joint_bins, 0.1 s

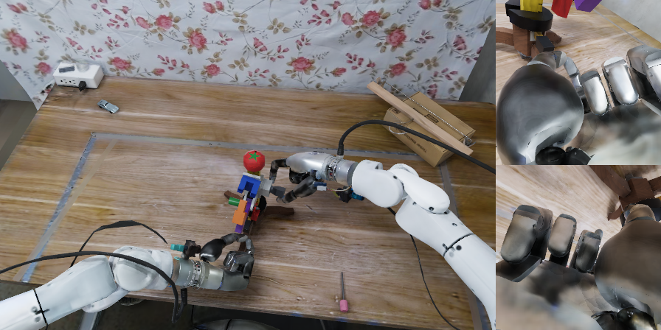R joints -26 -52 -46 -90 -13 13 24, 553 -76 102, -20 68 -71, -96 -28 0, 42, tips 28 -133 247, 28 -188 247, 29 -143 144, 51 -138 138, 63 -148 117. L joints 43 56 55 -114 -175 0 29, 439 -9 62, 86 -51 -2, -46 -76 -45, 0, tips -35 164 222, -36 171 222, -14 157 133, 6 159 130, 23 168 117. Camera 36 -36 891, 60 4 -80, 6 -100 0

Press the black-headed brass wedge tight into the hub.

128 128 128 128 128 128 128 109 128 128 128 128 128 128 128 128 128 128 128 128 128 128 128 127 128 129 127 129 128 128 0 128 128 128 128 128 128 128 128 128 128 128 128 128 128 128
